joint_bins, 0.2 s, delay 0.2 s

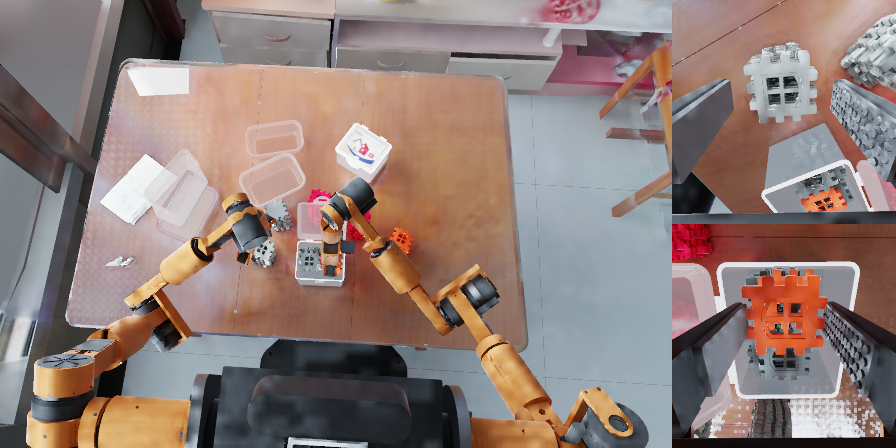R joints 143 -109 -129 -62 23 113 136, 374 22 109, -1 1 -100, -100 -1 1, 51. L joints -109 -89 142 -110 -18 119 -123, 394 200 109, 1 -1 -100, 89 -45 1, 65. Camera 68 -2 1376, 30 1 -95, 6 -100 1

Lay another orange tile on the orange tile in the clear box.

126 129 126 131 128 123 127 166 130 128 128 130 130 125 128 237
